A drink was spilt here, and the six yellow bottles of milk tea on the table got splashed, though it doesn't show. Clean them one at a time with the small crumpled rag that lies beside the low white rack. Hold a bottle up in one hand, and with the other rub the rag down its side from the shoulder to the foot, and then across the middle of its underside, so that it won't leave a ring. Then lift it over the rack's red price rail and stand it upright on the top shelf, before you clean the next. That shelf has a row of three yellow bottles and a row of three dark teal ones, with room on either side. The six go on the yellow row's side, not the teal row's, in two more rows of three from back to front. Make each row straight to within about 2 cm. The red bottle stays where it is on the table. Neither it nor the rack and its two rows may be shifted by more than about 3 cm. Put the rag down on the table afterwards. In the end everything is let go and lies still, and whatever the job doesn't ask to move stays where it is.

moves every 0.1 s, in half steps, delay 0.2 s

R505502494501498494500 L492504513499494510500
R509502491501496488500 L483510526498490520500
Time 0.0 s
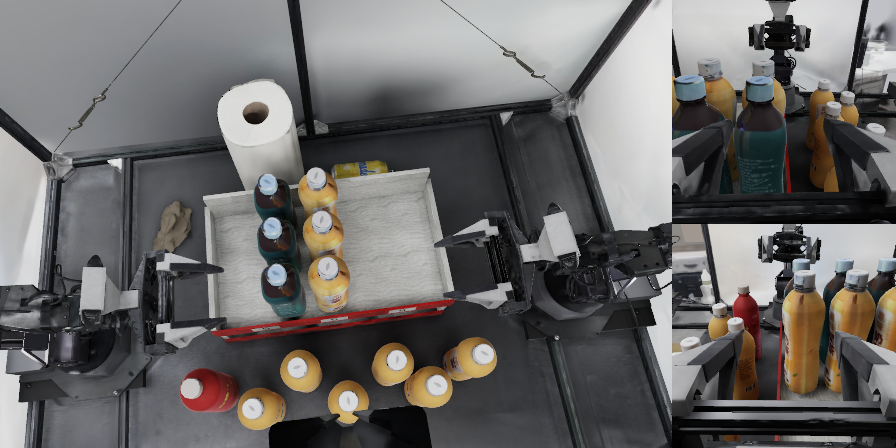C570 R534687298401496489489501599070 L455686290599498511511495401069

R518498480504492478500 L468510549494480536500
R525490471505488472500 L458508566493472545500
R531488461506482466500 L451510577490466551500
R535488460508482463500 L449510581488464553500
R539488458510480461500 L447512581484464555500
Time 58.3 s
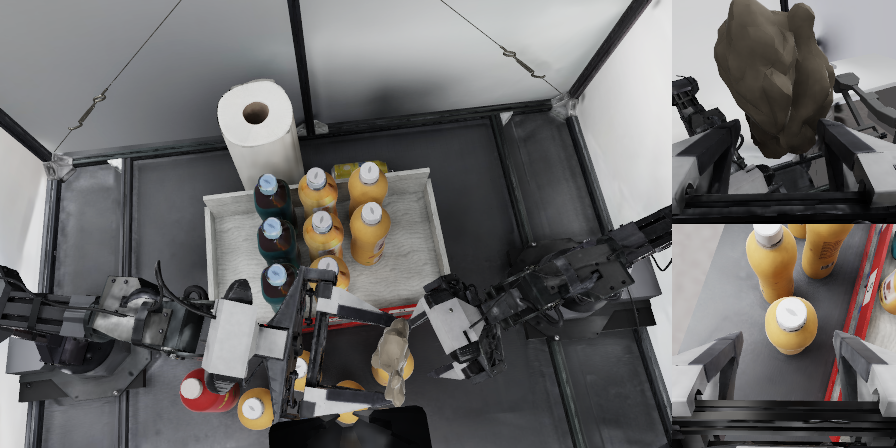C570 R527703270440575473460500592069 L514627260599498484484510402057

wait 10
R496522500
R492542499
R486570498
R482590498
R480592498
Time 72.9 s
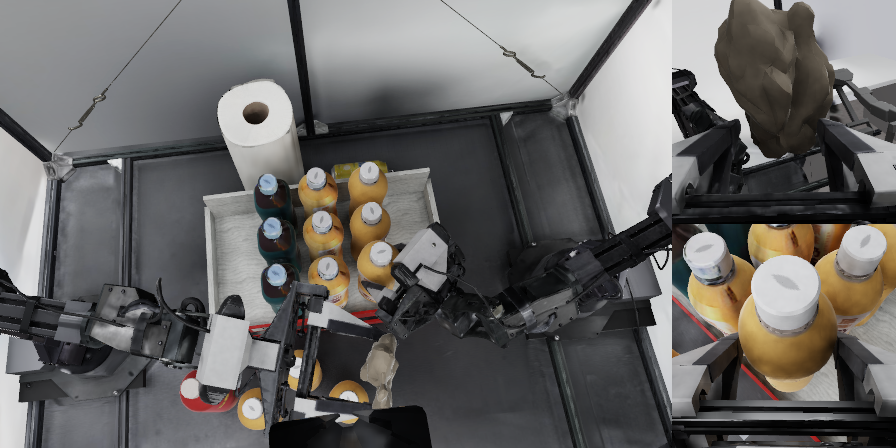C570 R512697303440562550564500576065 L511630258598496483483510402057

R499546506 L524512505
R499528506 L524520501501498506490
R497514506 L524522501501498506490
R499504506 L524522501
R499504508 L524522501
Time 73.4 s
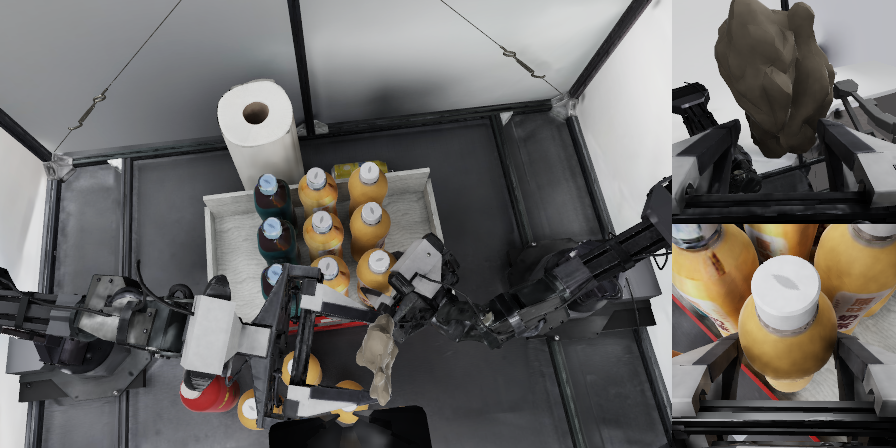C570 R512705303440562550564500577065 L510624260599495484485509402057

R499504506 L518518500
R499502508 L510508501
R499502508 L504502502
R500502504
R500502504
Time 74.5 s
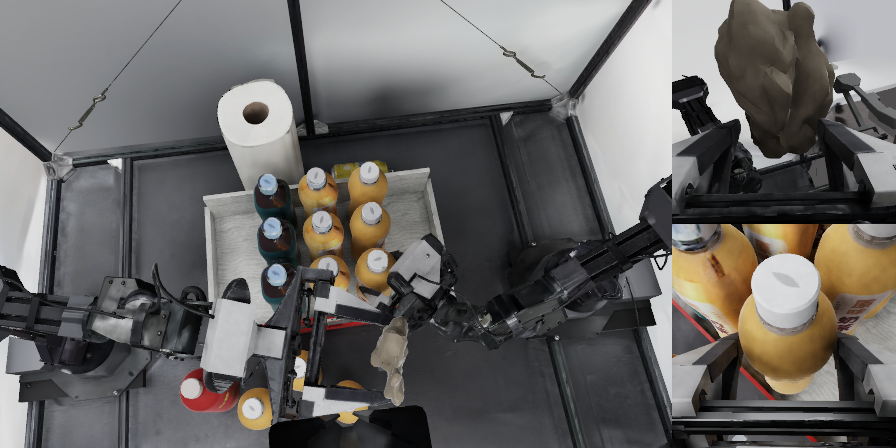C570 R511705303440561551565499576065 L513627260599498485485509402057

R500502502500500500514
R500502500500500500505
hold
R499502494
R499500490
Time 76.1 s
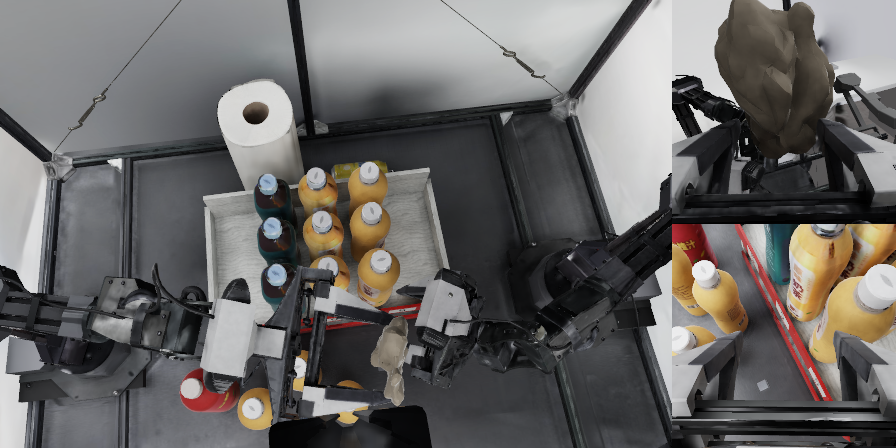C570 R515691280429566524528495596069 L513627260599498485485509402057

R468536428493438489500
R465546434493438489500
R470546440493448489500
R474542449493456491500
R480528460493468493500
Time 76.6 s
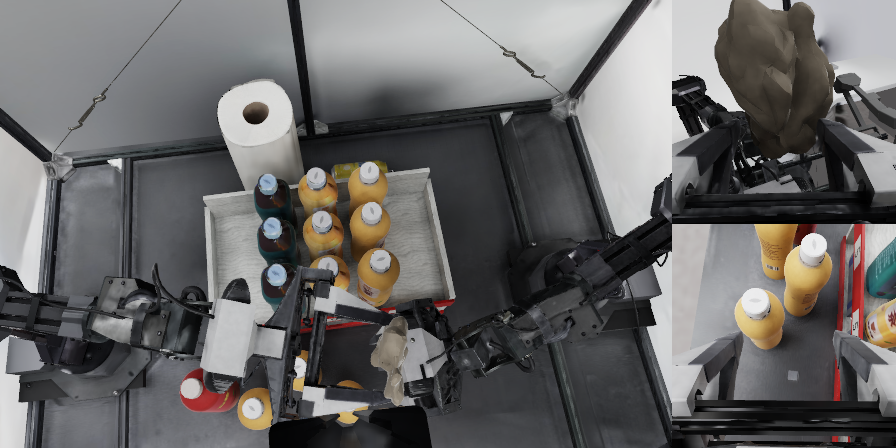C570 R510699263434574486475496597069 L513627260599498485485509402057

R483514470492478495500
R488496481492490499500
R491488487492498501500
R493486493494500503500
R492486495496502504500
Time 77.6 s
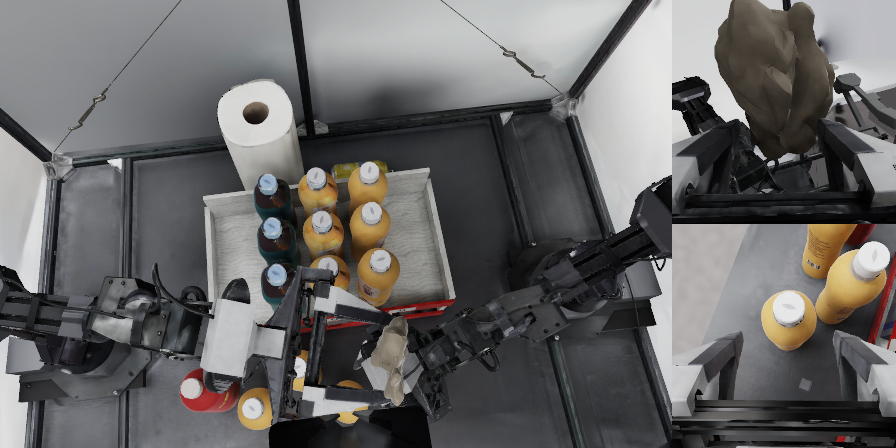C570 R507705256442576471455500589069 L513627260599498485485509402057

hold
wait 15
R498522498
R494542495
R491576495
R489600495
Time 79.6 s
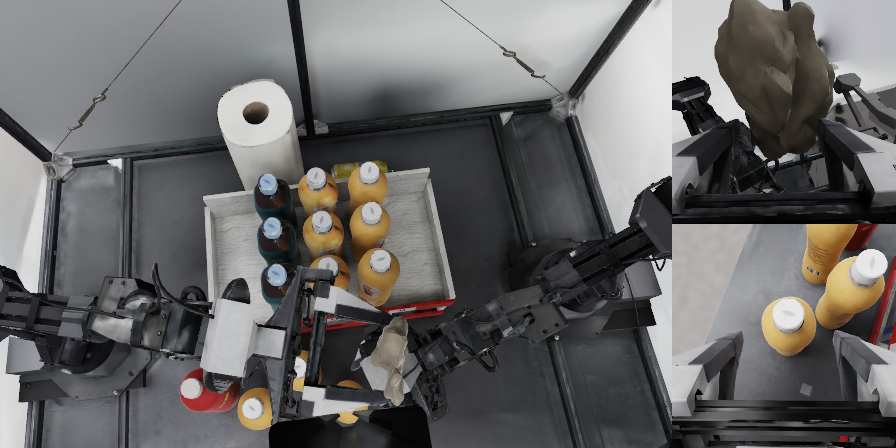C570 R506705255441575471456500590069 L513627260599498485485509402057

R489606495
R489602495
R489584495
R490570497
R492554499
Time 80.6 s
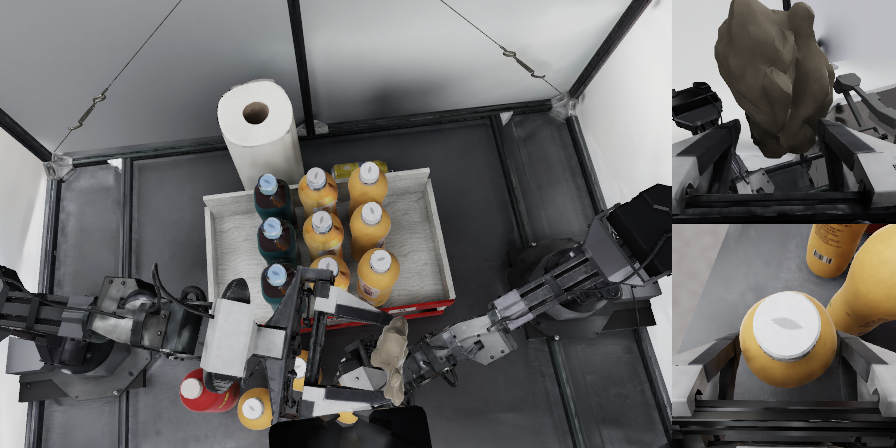C570 R499732252441575471456501590069 L513627260599498485485509402057

R508510505
R508508505
R506506505
R504504502
hold
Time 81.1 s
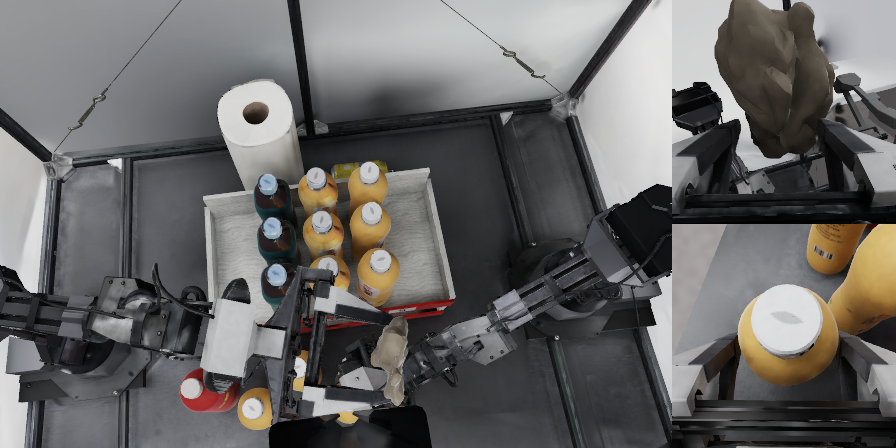C570 R500733252441576471456500590069 L513627260599498485485509402057

hold
hold
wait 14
R500500500498500500460
R500500500498500500460
R500498498500500500460
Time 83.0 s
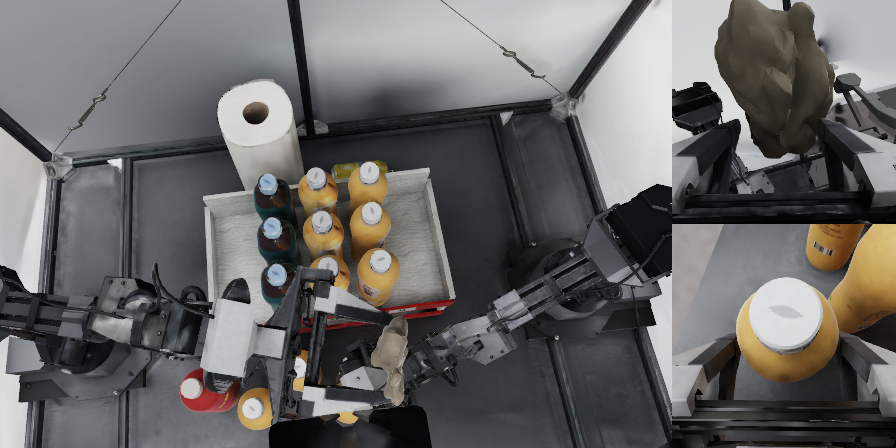C570 R500733253442576471456500590068 L513627260599498485485509402057

R502498498500500500460
R500498500500500500460
R502472500
R502444500
R530398505500512502490
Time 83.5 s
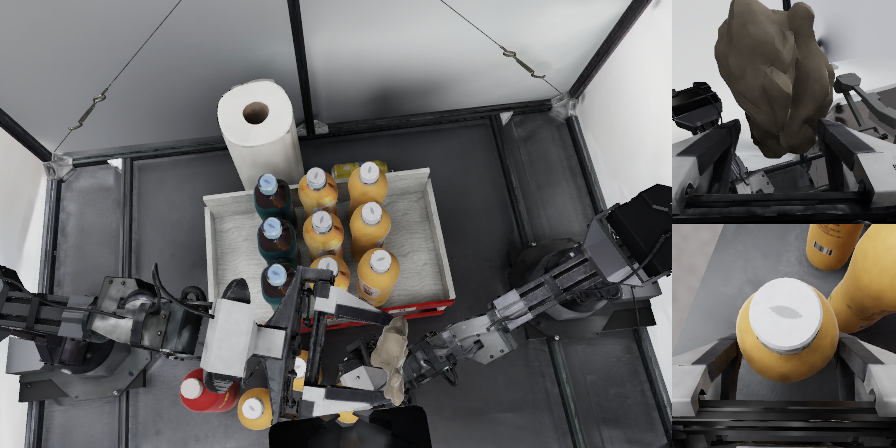C570 R500733253442576471456501590066 L513627260599498485485509402057

R550352506497522508490
R572328502497526512490
R584330503499528512490
R580330509501528510490
R575330510501528508490
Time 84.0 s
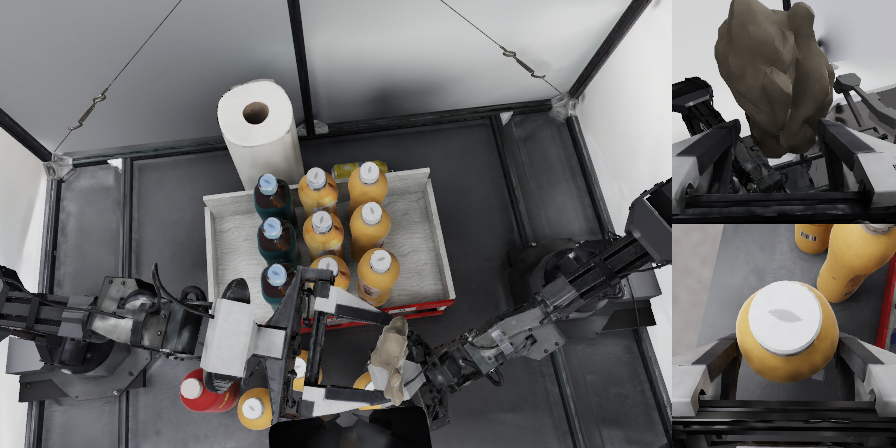C570 R512714256441579481471501596066 L513627260599498485485509402057

R561322511501528508490
R553320510499526508490
R541316509499526508490
R533314510499526508490
R523332507501524506490
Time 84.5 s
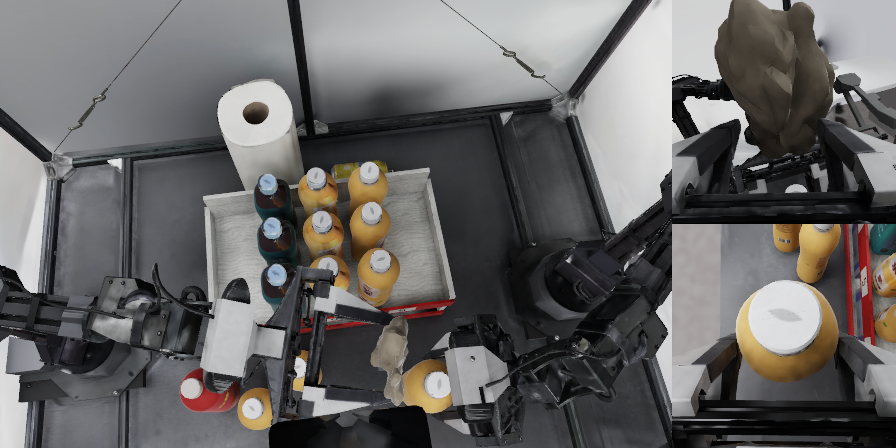C570 R528680257437578495492499600066 L513627260599498485485509402057

R518354504502522504490
R508394501502516504490 L523500496500500496490
R504424498502512504490 L547498493499500494490
R496460498502508502490 L555500490499500494490
R492480495 L551500492499500494490
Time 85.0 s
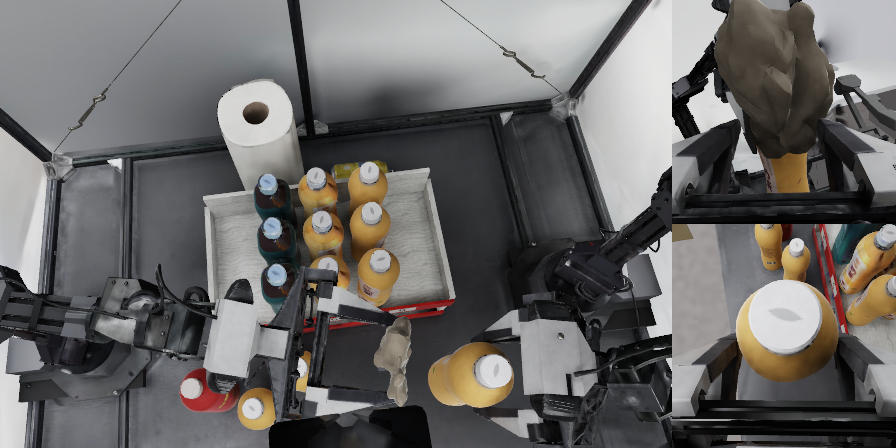C570 R535649259436576504506500600066 L515627260599497485485509402057

R491492495 L531496495
R491496495 L514496498
R489496495 L502494500
R491496495 L500496500
R491496495 L500496500
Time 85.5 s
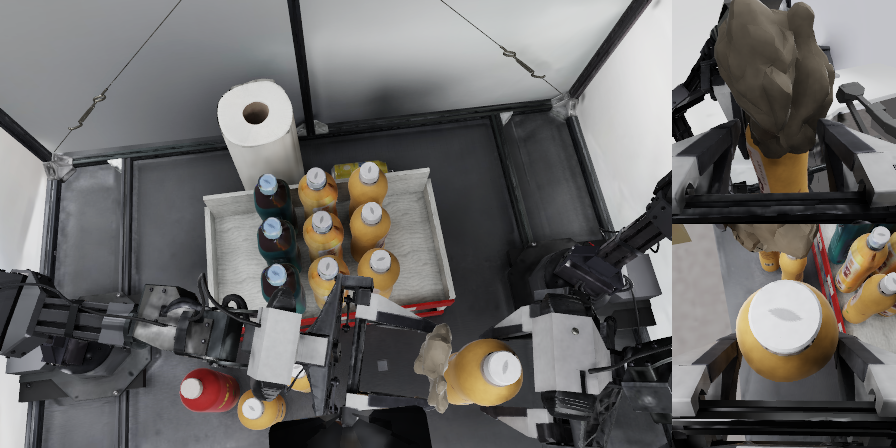C570 R535645259436577505508500600066 L523628259599494485485509401057

R494498497 L500496500
hold
L500496502
hold
hold
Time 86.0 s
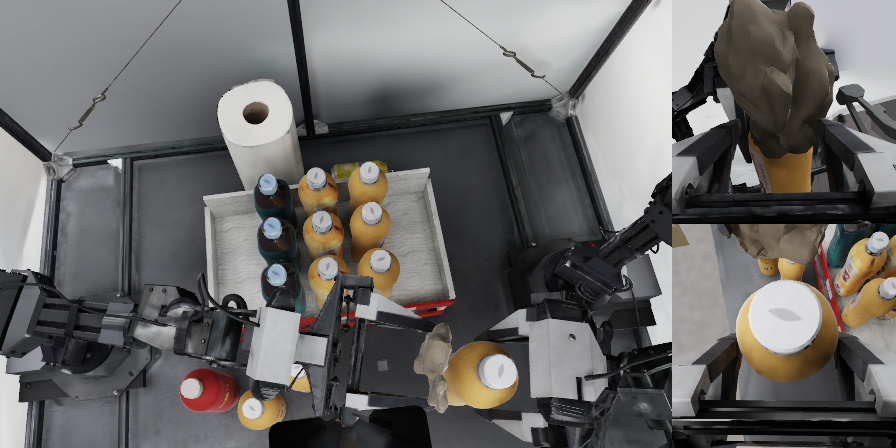C570 R534645258435576506509499600066 L523627259599493485485509401057

hold
hold
hold
hold
hold
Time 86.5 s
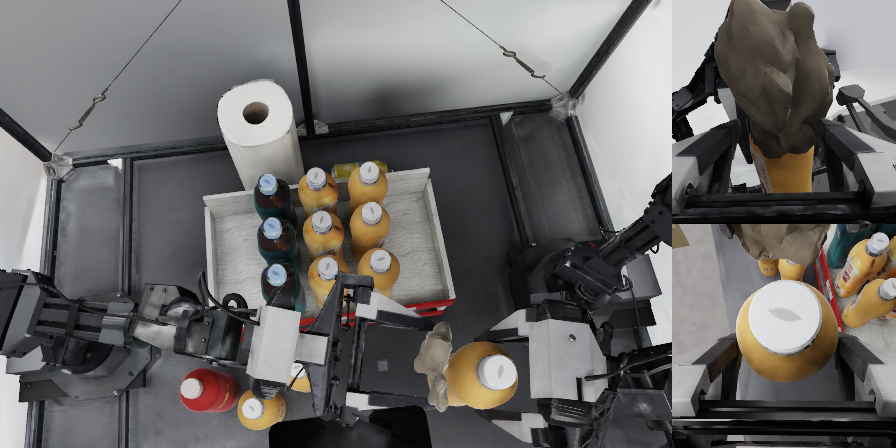C570 R534645258435576506509499600066 L523627259599493485485509401057

L512500497
L525498495500500498490
L525504495
L519508496500500496490
L504518498
L498534502
R500498504500500502490 L496556502
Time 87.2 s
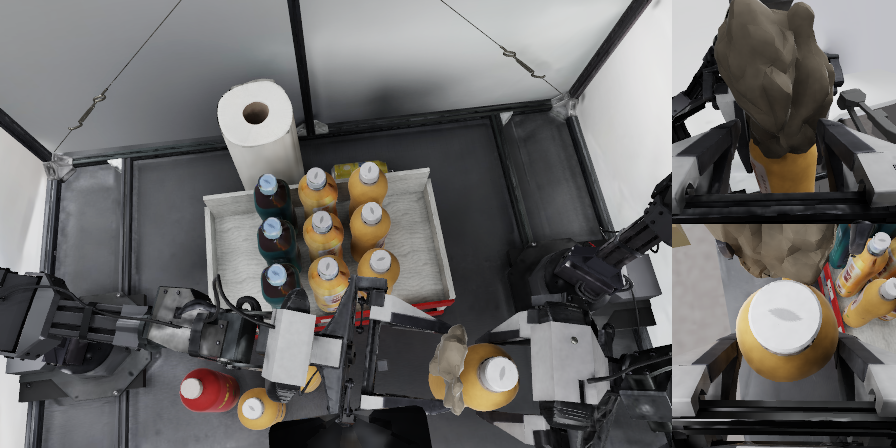C570 R534645258435576506508499600066 L527627258598491485486509401057

R498498504 L498574500
R498500504502502504490 L506590499501500508490
R498498504501502506490 L512604497501500510490
R497496506501500508490 L517610496501500510490
R497494508499502510490 L518616498503500510490
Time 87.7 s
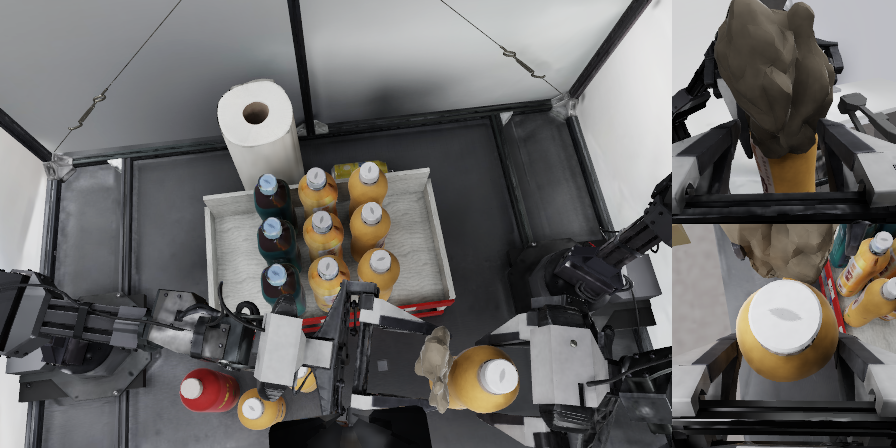C570 R534645257435576506507498600066 L524633259598486485486509401057

R496490514499504512490 L518616498503500510490
R496488514499504512490 L516614498501500510490
R498492514501504512490 L508604497501500508490
R501494512501502510490 L504598498
R503496510499502510490 L504594496
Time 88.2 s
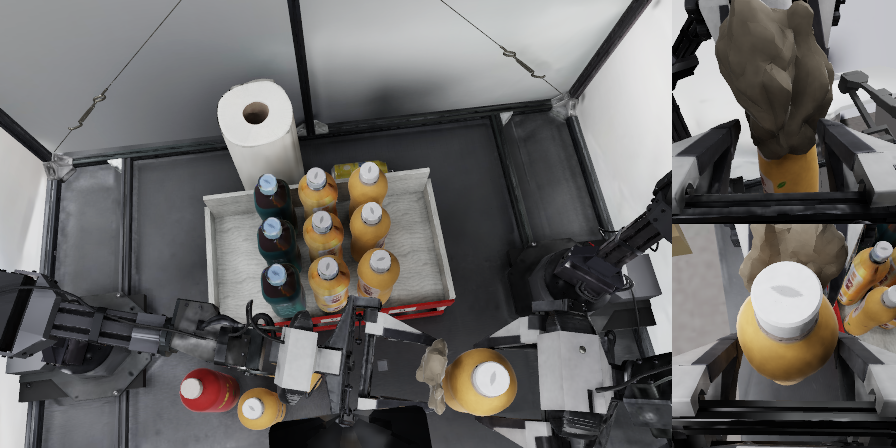C570 R534645257431572506507498600066 L526651258598489485486510401057

R503496508499502510490 L504594496
R506498505499500508490 L506596497
R506498505499500506490 L506600497
R506498505499500506490 L504606496
R506500505 L500610498
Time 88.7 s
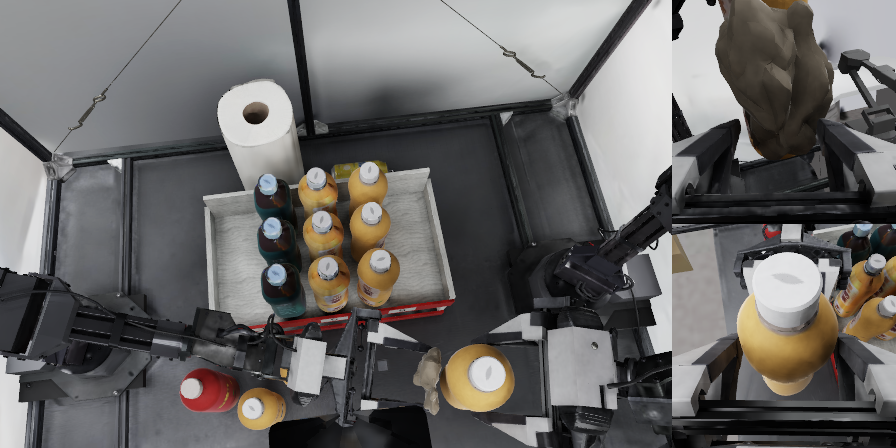C570 R533645258427567507508498600066 L528669258598490485486510401057

R508500501500500504490 L498616498
R508500503 L496618496
R506502503500500504490 L516594498503502512490
L536570500505500523490
R502500500502500504490 L546538501507500527490
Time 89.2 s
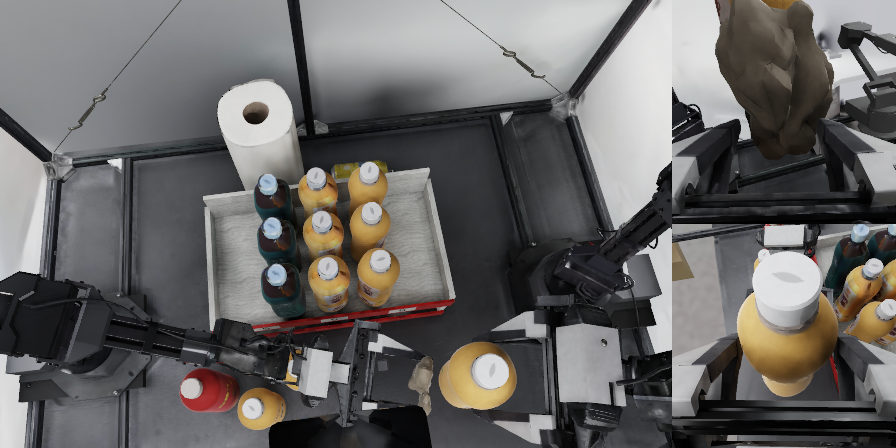C570 R533644258424565507508499600066 L529691258598491485486510402057

L544512503507498523490
L526488499505500513490
L512474497501500506490
L504466496
L500464498
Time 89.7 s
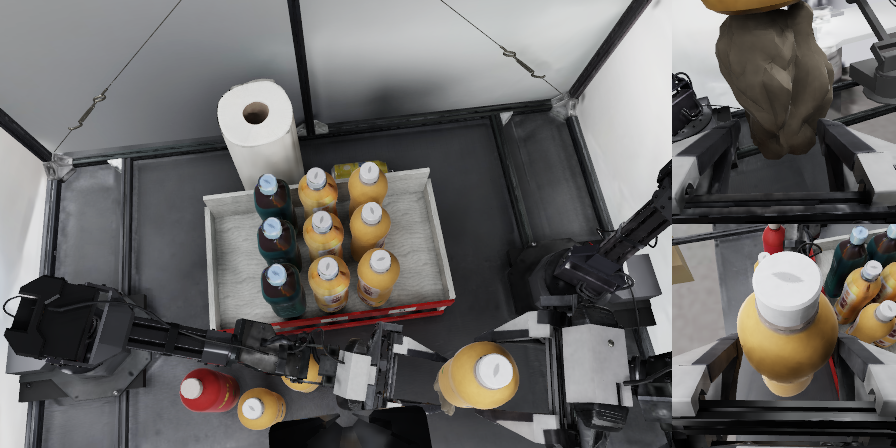C570 R534644258423564507508498600066 L537698258599507485485512402057

L496470479500504498490
L492478461500508498490
L488478446498510496490
L486480430498512498490
L486482428498512498490
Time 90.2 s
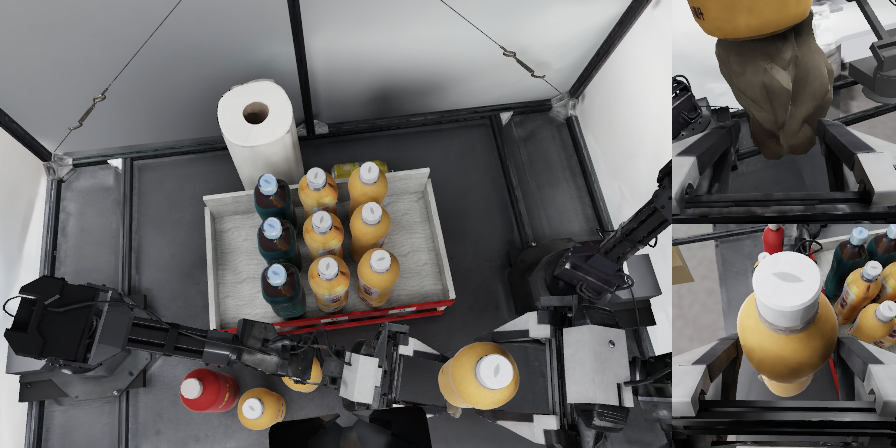C570 R534644258423564507508498600066 L538696257598509484483513402057

L488486430498512498490
L487492432500512498490
L488496428500514498490
L488504428498514498490
L489512434498512498490
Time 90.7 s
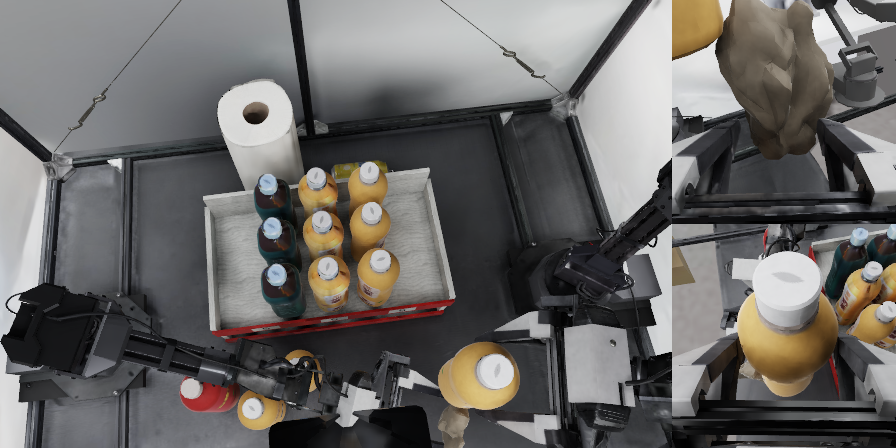C570 R534644258423563507508499600066 L536695244597509477476512404057

L490512443498510498490
L490510449500508500490
L494502467
L494494481
L497492492
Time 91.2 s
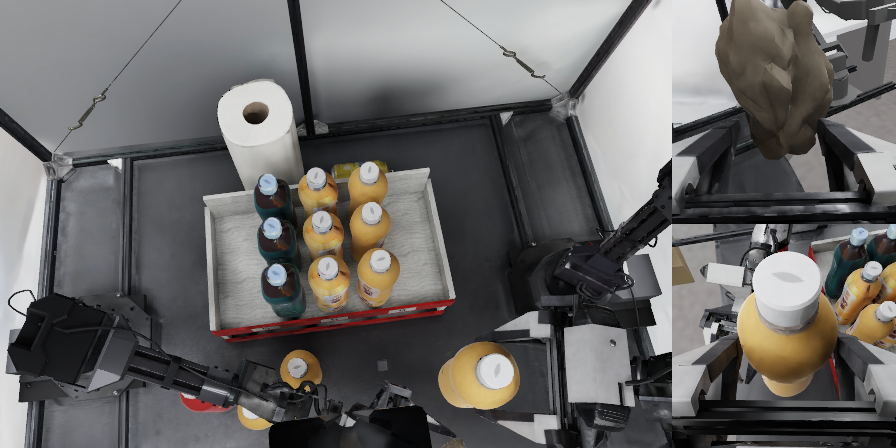C570 R534644258423563507508499600066 L535698233595508470469512406057

L497494494
L497492494
L497496494
L495496491
L497494494
L496496496
L498496500
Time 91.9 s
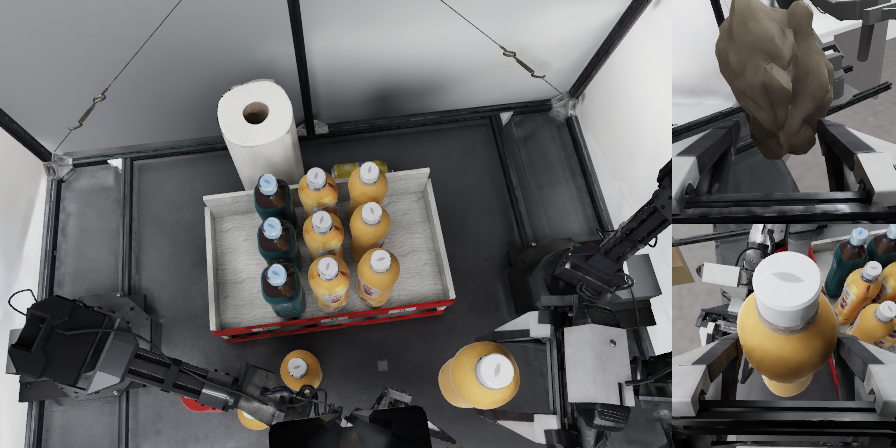C570 R534644258423563507508499600066 L535698231595508470469512406057

L498496502
L498496500
L498494500
L498494500
hold
L498496502
L498496500
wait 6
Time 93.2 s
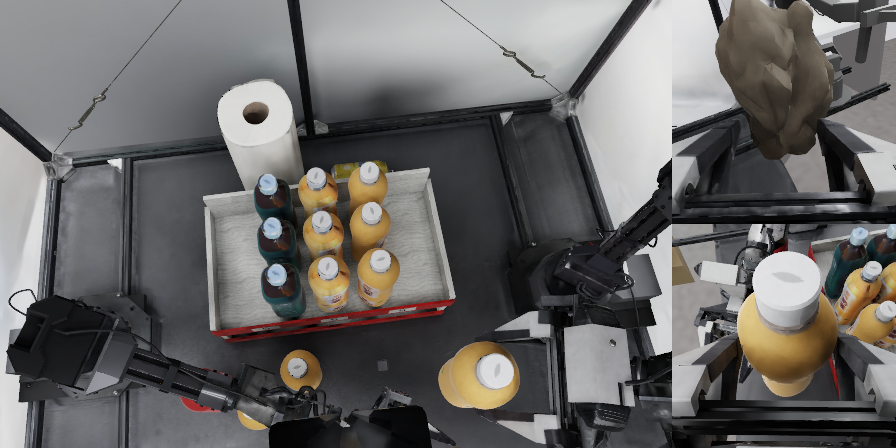C570 R534644258423563507508499600066 L535698231595508469469512406057

R501500526500508500490 L477492509
R502500553500514500490 L456486517
R505520601500514502490 L420466533
R509536636499512506490 L392454546
R510562646499504508490 L399422555498496498490
R510582640501496508490 L416404563498492498490
R499590633501506506490 L446390564498490500490
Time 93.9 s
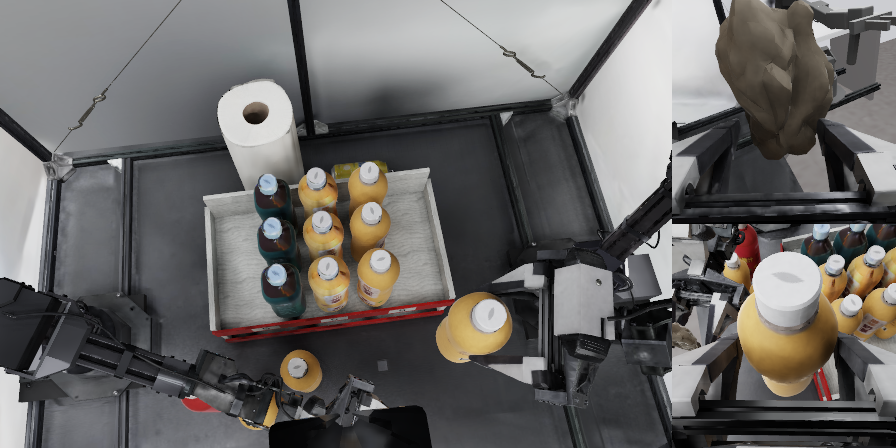C570 R535649276423562513515498599066 L519689235595507469468512406057

R489592634500522504490 L469382565498488500490
R479586636500538502490 L481372562498488500490
R472582638500548500490 L485362559496488498490
R470580638500550500490 L485358559496488496490
R468580639498548500490 L487360559498488498490
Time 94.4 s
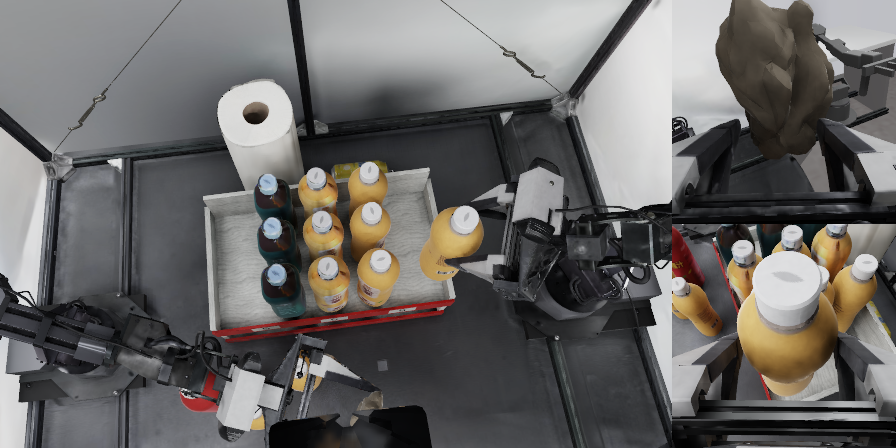C570 R534668308424559525530497595066 L507661248597504475475511404057

R467580637498546500490 L492378555498490498490
R467578633498542500490 L495392548498490498490
R471580593498528498490 L500424536498492500490
R478582556498516498490 L503448527498494502490
R484574520 L510478515
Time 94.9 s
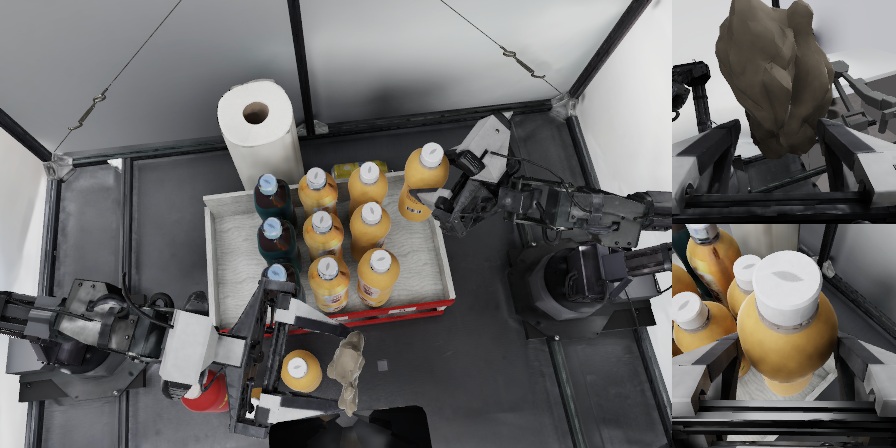C570 R529684338437559550561498579066 L502632259598499482482510402057

R487566507 L515496508
R490558501 L518508504
R494554503 L520512504
R496550504 L520512504
R496548502 L520514502
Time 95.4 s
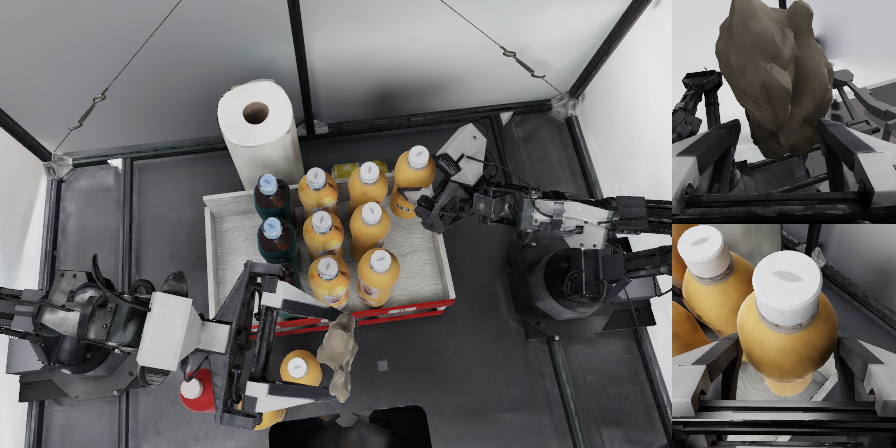C570 R527699343440560553565498576066 L501625261599498484484510402057

R498532502 L518514504
R496516502 L514512504
R496508502 L508506503
R496506502 L504502500
R498506502
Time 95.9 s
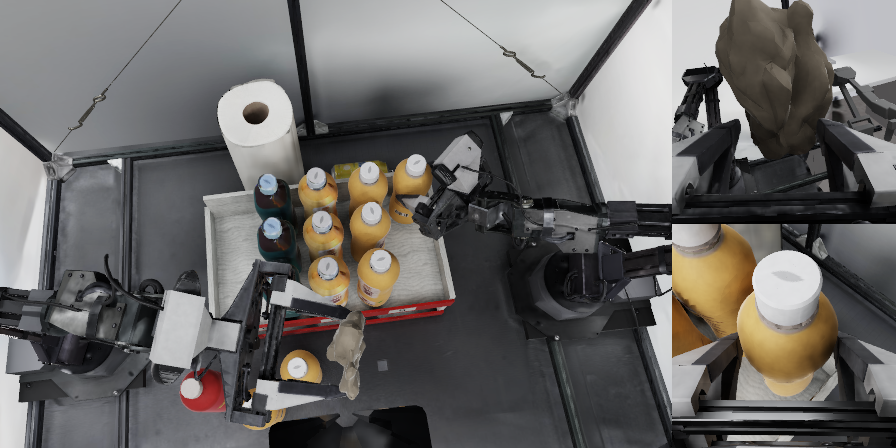C570 R527705343439559553565498576066 L503627262599500484485509402057

R496504502
R498504502
hold
hold
hold
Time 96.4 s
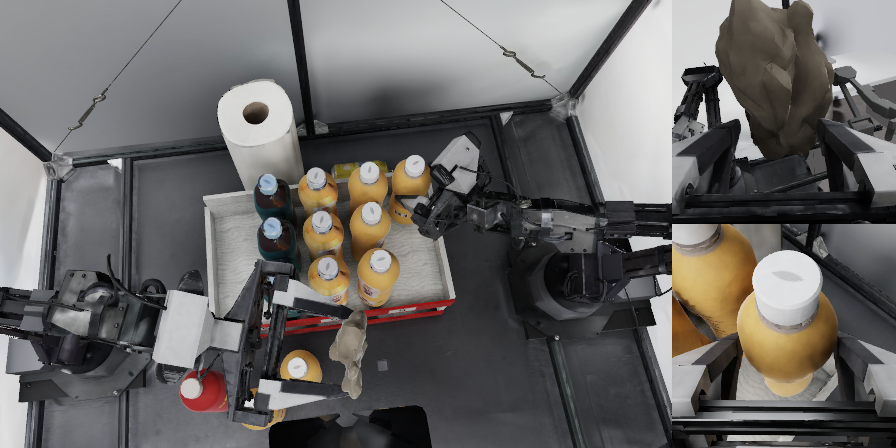C570 R527706343440560553565498576066 L503627262599500485485509402057

hold
R498500500500500500514
R498500500500500500505
hold
hold
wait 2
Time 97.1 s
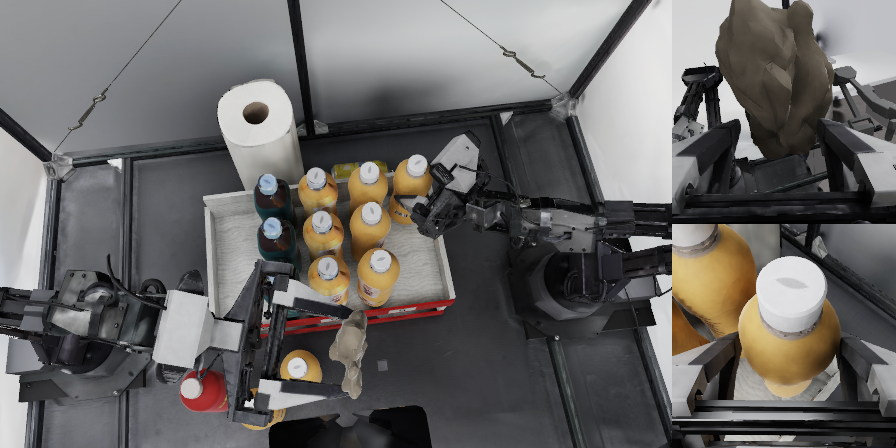C570 R527706343440560553565498576069 L503627262599500485485509402057

R511476487500498500500
R525454477500496500500
R528430433500480500500
R526418396498468500500
R508428358496452500500
R492442338494442497500
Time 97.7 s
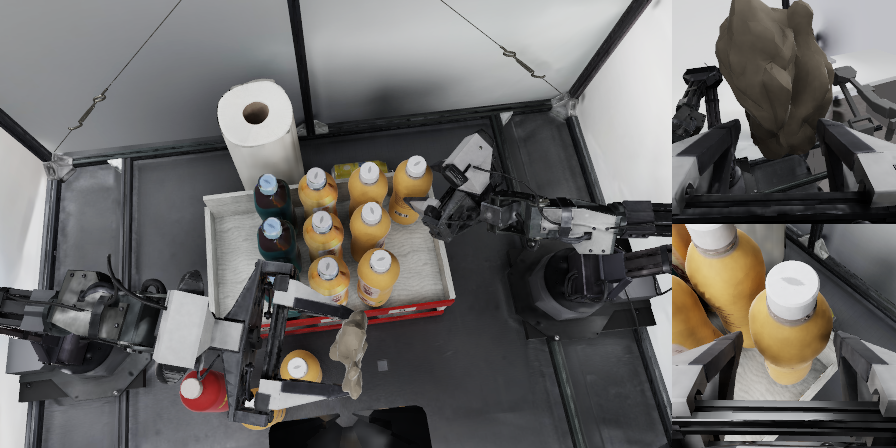C570 R530698337438560550561497579069 L503627262599500485485509402057

R482452333496436496500
R482454333496436496500
R468470335497440492500
R454482338499442490500
R423514361499454488500
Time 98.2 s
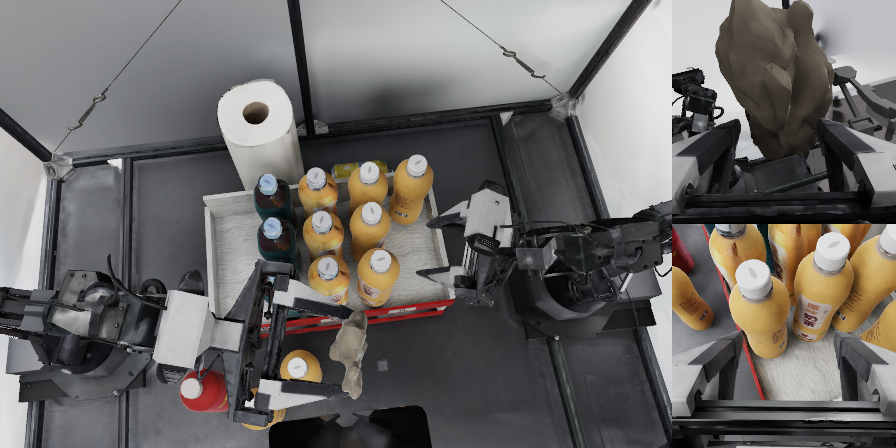C570 R527685303424563517521498598069 L503627262599500485485509402057

R398542384497466488500
R379566410498476486500
R371574429498482486500
R377570446497488488500
R388564455497492490500
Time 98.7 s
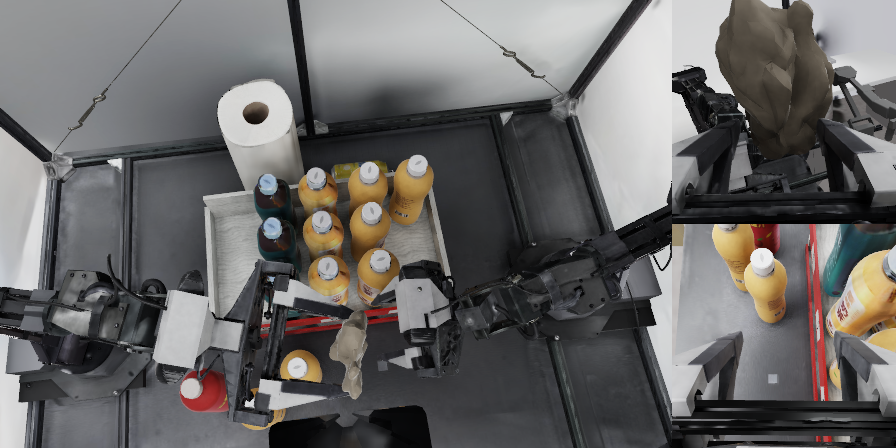C570 R507692275430571494490498599069 L503627262599500485485509402057

R419544465499494494500
R444526476498494496500
R471504487
R489494495
R498488500
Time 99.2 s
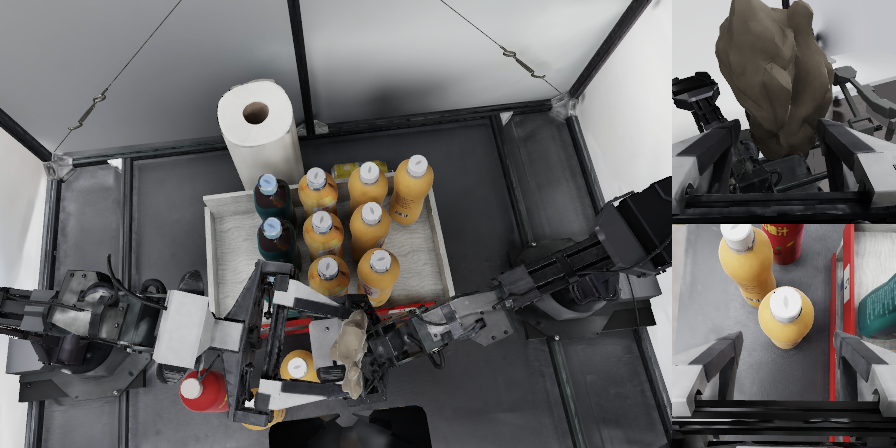C570 R488706267437577490484499599069 L503627262599500485485509402057

R502486500
R502486500
R500486502
R500490502
R502490502
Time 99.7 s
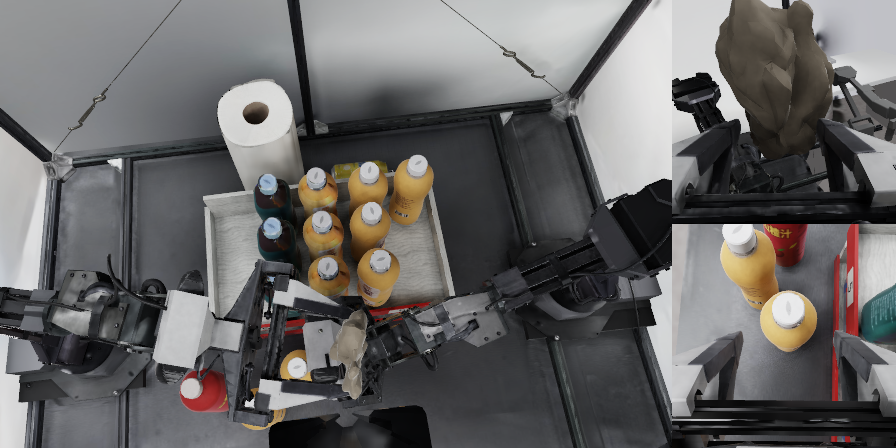C570 R487706267437577490484500599069 L503627262599500485485509402057

R502490500
R502490500
R502496500
hold
hold
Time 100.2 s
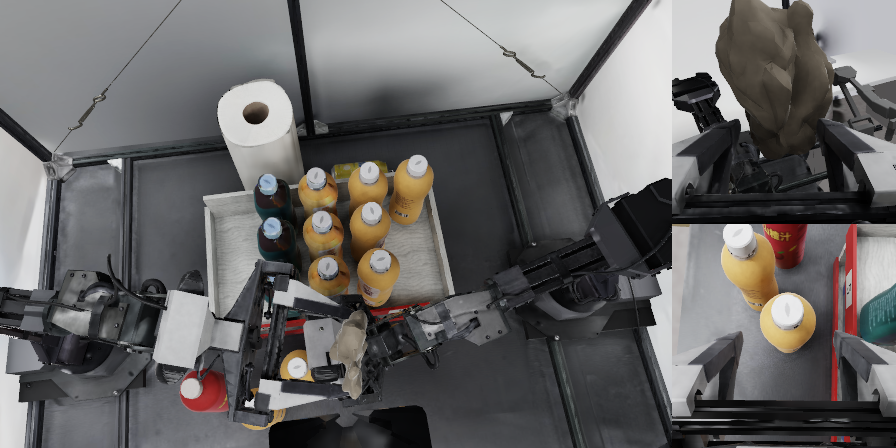C570 R487705267436576489484500599069 L503627262599500485485509402057

hold
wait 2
R496522500
R492542497
R488576497
R484610498
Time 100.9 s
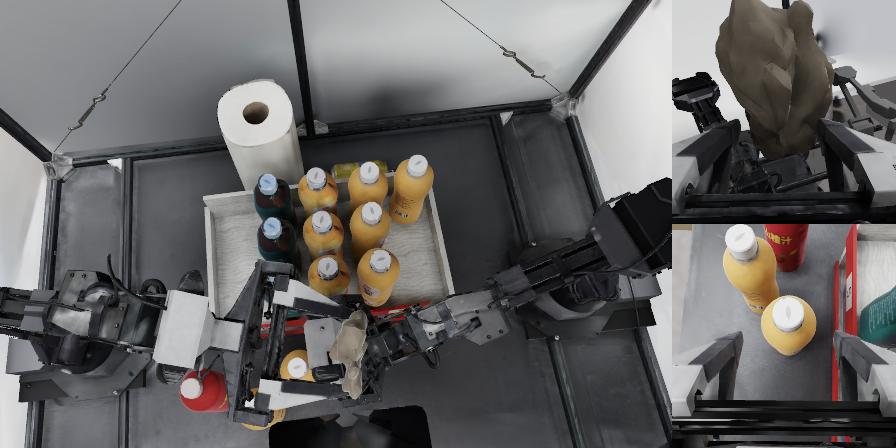C570 R486705267435575489483500599069 L503627262599500485485509402057

R480622498
R482618498503500494500
R484598500
R486586500503500494500
R488572501501502494500
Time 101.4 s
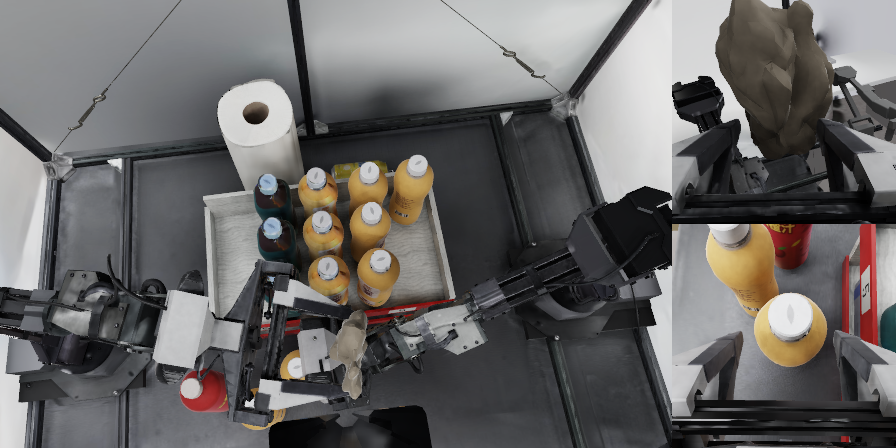C570 R482721265434574488483500599069 L503627262599500485485509402057

R490566503501502494500
R498552500503500494500
R504538502503502494500
R508530501501502494500
R510530501501500494500
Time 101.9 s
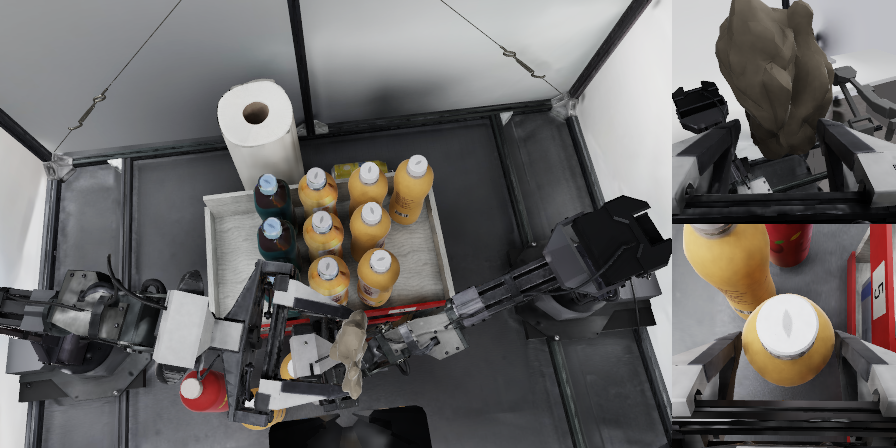C570 R479729265434574489483500599069 L503627262599500485485509402057

R508530499501500492500
R508526501503500494500
R506522501
R504514500
R502508500
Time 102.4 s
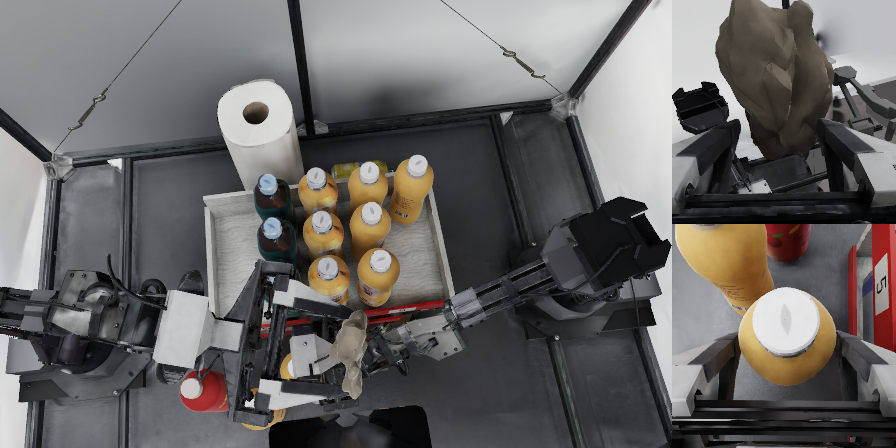C570 R479732266435575489484500599069 L503627262599500485485509402057

R502504498
hold
hold
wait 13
R500500498500500500460
R500500500498500500460
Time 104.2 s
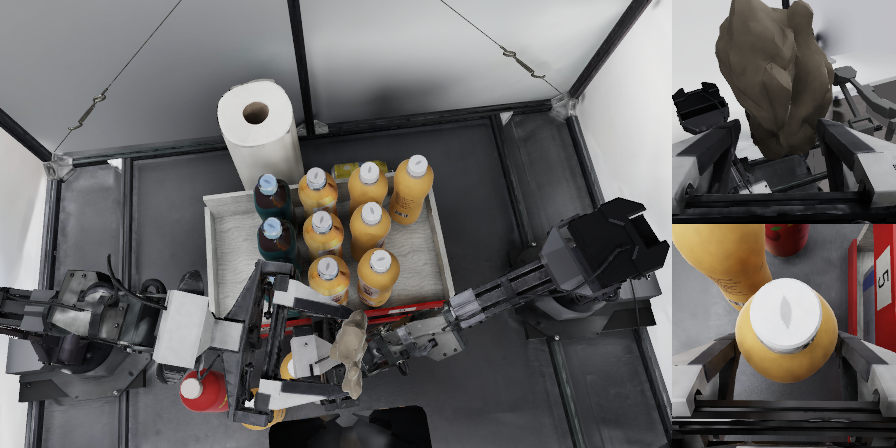C570 R479733266435576490484500599069 L503627262599500485485509402057

R500500500500500500460
R500498502500500500460
R500500502500500500460
R502474502
R502448500
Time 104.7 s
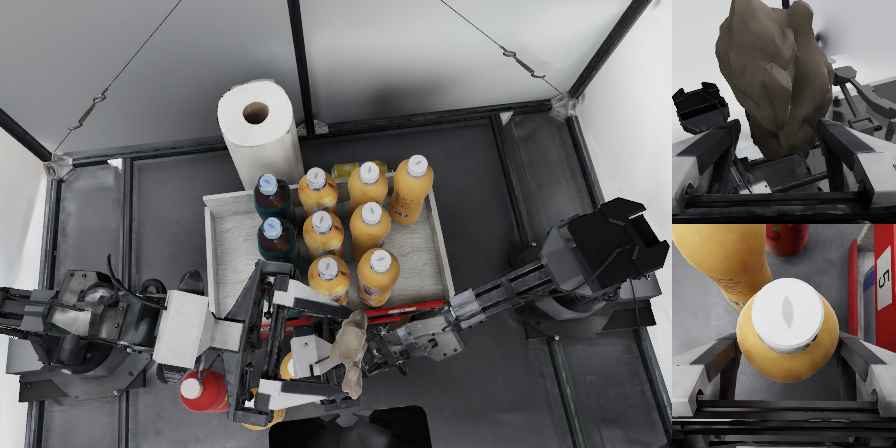C570 R480733266435576490484500599068 L503627262599500485485509402057

R539408496498506500490
R571372492498510504490
R599344481497510512490
R618346475499508512490
R621354479499508510490
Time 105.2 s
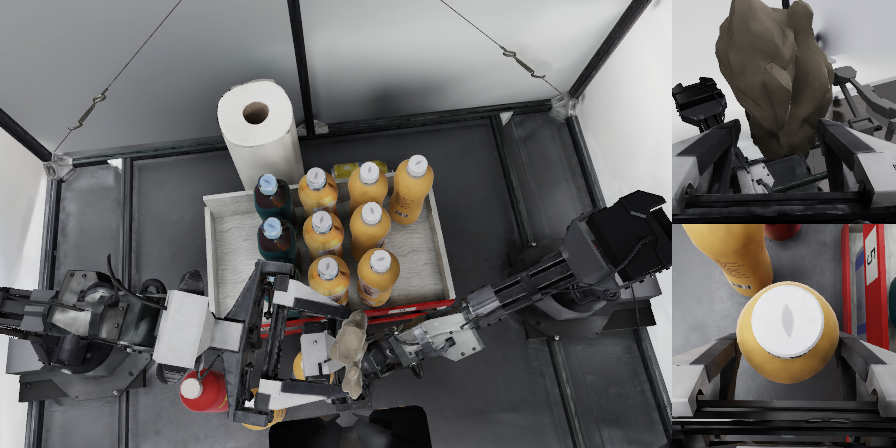C570 R488724266439579494489500599068 L503627262599500485485509402057

R620358487499510508490
R612354492499510508490
R601348495499510508490
R585330493497510510490
R573320494497510512490
